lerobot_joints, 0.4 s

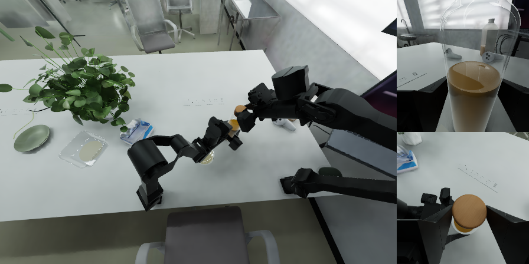R joints 40 73 68 -40 0 0, 278 -79 231, 54 44 -71, 64 -77 1, 46. L joints -54 111 38 64 0 0, 283 -80 103, 58 -80 -16, -81 -59 -1, 61. Camera -1 114 603, 46 -3 -88, -7 -100 0
{"right_j1.pos": 39.6, "right_j2.pos": 73.1, "right_j3.pos": 67.6, "right_j4.pos": -39.8, "right_j5.pos": 0.3, "right_j6.pos": -0.2, "right_grip.pos": 53, "left_j1.pos": -54.2, "left_j2.pos": 111.4, "left_j3.pos": 38.1, "left_j4.pos": 64.3, "left_j5.pos": -0.4, "left_j6.pos": 0.3, "left_grip.pos": 71}

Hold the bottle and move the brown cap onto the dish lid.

{"right_j1.pos": 39.6, "right_j2.pos": 74.3, "right_j3.pos": 74.2, "right_j4.pos": -45.4, "right_j5.pos": 0.4, "right_j6.pos": -0.1, "right_grip.pos": 1, "left_j1.pos": -54.2, "left_j2.pos": 111.4, "left_j3.pos": 38.1, "left_j4.pos": 64.4, "left_j5.pos": -0.4, "left_j6.pos": 0.3, "left_grip.pos": 23}
